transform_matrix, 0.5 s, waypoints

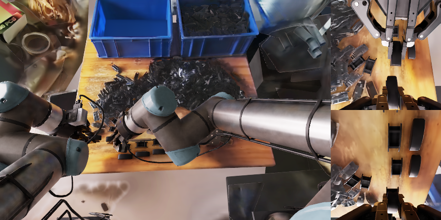R 315 220 64, 0 53 -85, -100 0 0, 19. L 321 299 62, 1 -34 -94, -100 -3 0, 19. Camera 69 66 753, 46 -3 -89, -3 -100 2
right matrix: -0.002 -1.000 -0.003 0.315 -0.850 0.000 0.526 0.220 -0.526 0.004 -0.850 0.064; gripper: 0.019
left matrix: 0.031 -0.999 0.014 0.321 -0.940 -0.034 -0.339 0.299 0.339 -0.003 -0.941 0.062; gripper: 0.019

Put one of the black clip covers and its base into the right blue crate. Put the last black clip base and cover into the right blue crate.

right matrix: 0.000 -1.000 -0.003 0.435 -0.849 -0.001 0.528 0.110 -0.528 0.002 -0.849 0.167; gripper: 0.000
left matrix: 0.174 -0.983 0.063 0.437 -0.924 -0.185 -0.333 0.195 0.339 0.000 -0.941 0.158; gripper: 0.000
